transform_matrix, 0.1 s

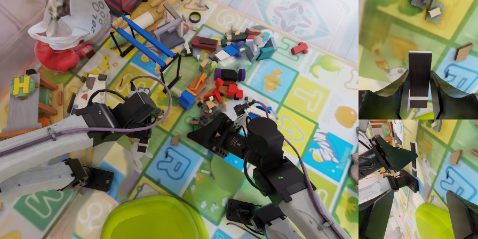R 194 -59 165, 36 77 -53, -4 -55 -83, 79. L 200 126 79, 35 -12 -93, 6 -99 15, 30. Camera 95 -19 697, 26 6 -96, 21 -98 0
right matrix: 0.933 -0.040 0.357 0.194 -0.319 -0.549 0.772 -0.059 0.165 -0.835 -0.525 0.165; gripper: 0.079
left matrix: 0.936 0.057 0.347 0.200 0.106 -0.987 -0.124 0.126 0.336 0.153 -0.930 0.079; gripper: 0.030

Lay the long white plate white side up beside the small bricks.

right matrix: 0.938 -0.009 0.347 0.189 -0.317 -0.431 0.845 -0.046 0.142 -0.902 -0.407 0.174; gripper: 0.080
left matrix: 0.931 0.017 0.364 0.200 0.164 -0.911 -0.378 0.116 0.325 0.411 -0.852 0.108; gripper: 0.020
